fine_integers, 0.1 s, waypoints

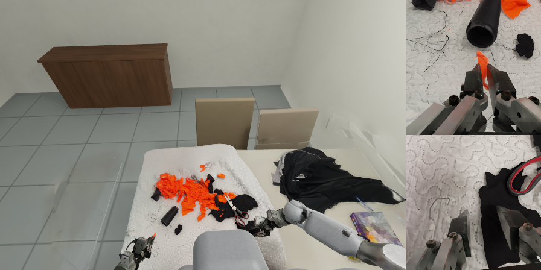R 302 -203 55, -1 53 -85, 100 2 0, 34. L 289 318 84, 76 -30 -58, -37 -93 0, 8. Camera -57 47 1202, 69 0 -72, -3 -100 -2
30249,-20300,5543,-18864,-19247,-5430,3383,28876,31757,8369,26019,-4999,13450,850

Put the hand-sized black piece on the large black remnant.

29973,-20074,5230,-18868,-19225,-5486,3371,28853,31760,8444,26110,-4878,13367,0
